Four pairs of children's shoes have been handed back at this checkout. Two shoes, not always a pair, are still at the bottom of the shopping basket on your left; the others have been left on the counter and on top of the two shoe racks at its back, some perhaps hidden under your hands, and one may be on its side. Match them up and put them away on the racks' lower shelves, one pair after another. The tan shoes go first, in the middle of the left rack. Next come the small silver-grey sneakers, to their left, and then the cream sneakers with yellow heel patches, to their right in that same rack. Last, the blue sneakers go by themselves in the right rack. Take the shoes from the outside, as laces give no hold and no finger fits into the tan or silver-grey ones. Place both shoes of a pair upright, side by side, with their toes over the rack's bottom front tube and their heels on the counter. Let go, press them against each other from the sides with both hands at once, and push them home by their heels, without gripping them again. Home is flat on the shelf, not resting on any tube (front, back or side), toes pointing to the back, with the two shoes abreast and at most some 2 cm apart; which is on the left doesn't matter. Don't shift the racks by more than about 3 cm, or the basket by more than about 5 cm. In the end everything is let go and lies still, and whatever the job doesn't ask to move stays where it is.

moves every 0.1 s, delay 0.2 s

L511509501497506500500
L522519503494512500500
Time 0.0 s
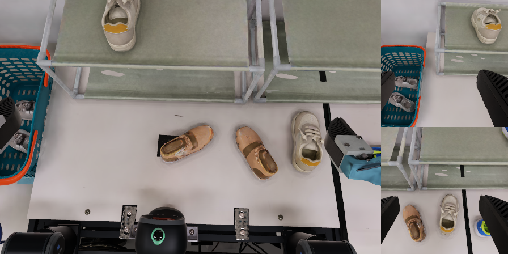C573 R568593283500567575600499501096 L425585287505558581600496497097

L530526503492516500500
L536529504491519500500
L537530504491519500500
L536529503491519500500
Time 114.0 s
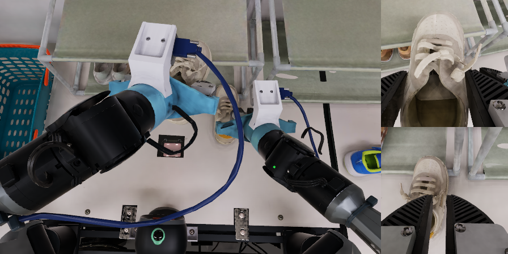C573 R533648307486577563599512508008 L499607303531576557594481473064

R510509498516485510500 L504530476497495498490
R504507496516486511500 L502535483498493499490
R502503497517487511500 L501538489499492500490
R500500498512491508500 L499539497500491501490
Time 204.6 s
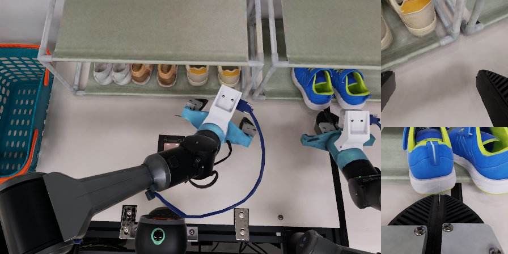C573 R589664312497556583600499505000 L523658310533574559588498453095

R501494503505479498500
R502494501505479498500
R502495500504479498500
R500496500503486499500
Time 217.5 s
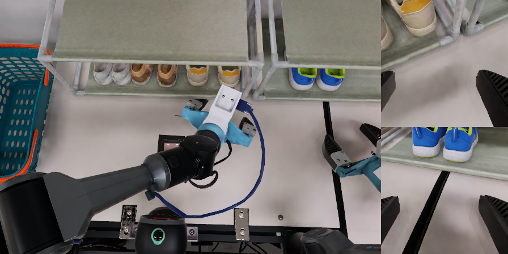C573 R600664300470542586595504531096 L523658310533574559588498453095

R506491499503501498500
R506491501503501498500
R506492501503502499500
R506493501503502499500
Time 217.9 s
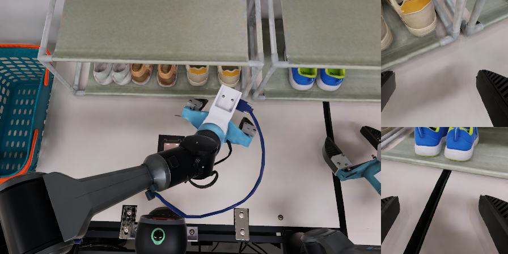C573 R600663298470542586595504531096 L523658310533574559588498453095

R506493501503501499500
R506493501503501499500
R505495502
R504497501
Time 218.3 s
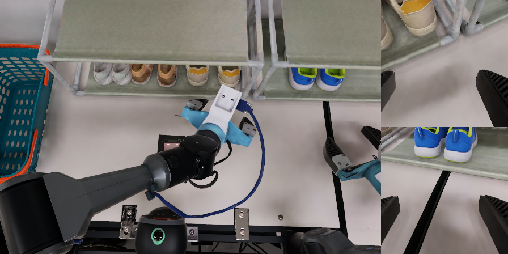C573 R600662298471541586595503531096 L523658310533574559588498453095

R503498501
R503499501
R502499501
hold
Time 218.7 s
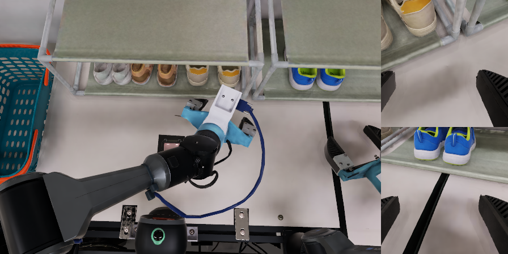C573 R600661299471540587595502531096 L523658310533574559588498453095

hold
hold
hold
hold
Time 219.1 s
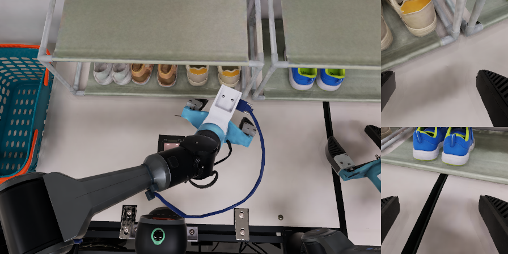C573 R601661299471540587595502531096 L523658310533574559588498453095

hold
hold
hold
hold
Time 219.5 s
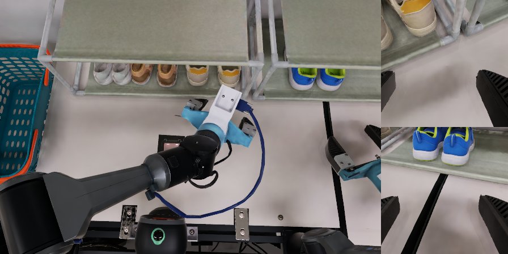C573 R601661299471540587595502530096 L523658310533574559588498453095

hold
hold
hold
hold
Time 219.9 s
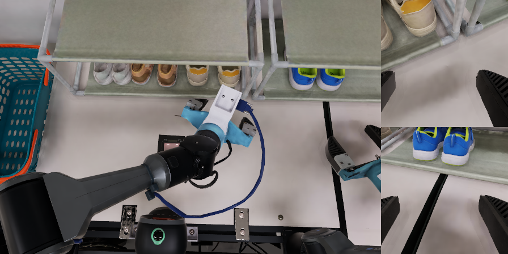C573 R601661299471540587595502530096 L523658310533574559588498453095

hold
hold
hold
hold
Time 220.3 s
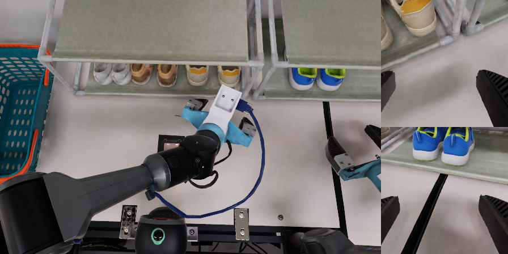C573 R601661299471540587595502530096 L523658310533574559588498453095

done
